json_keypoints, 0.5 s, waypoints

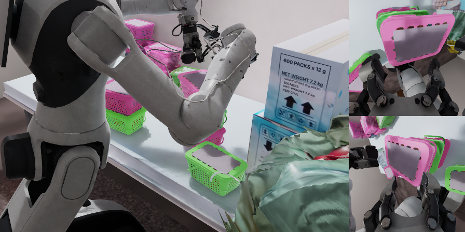R 448 -77 345, 20 69 -69, 5 -71 -70, 52. L 462 87 343, -2 -36 -93, -7 -93 36, 96. Camera -234 -1027 833, 42 77 -49, 88 -48 -1
{"right": {"points": [423.5, -160.0, 428.0, 445.9, -51.3, 370.0, 449.2, -102.5, 319.7]}, "left": {"points": [464.9, 130.0, 455.3, 457.8, 32.9, 364.4, 466.0, 140.5, 322.5]}}

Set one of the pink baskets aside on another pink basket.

{"right": {"points": [423.9, -160.9, 392.8, 446.8, -52.4, 334.8, 449.3, -103.1, 284.7]}, "left": {"points": [469.7, 134.5, 421.9, 461.4, 38.6, 330.1, 470.0, 145.5, 289.3]}}
